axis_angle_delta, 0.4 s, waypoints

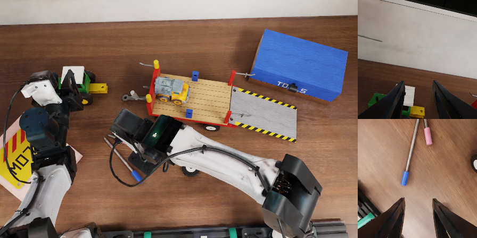R 216 104 133, 9 23 -97, 80 -60 -7, 39. L 404 303 242, 100 2 -8, 3 -98 20, 39. Camera 23 28 898, 36 -2 -93, -4 -100 0

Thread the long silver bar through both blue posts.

right position: -2.5 0.8 -2.6; rotation: -0.39 -0.02 -0.92 11.7; gripper: 4.0
left position: 0.1 0.1 -0.2; rotation: -0.20 0.71 0.67 0.6; gripper: 4.0
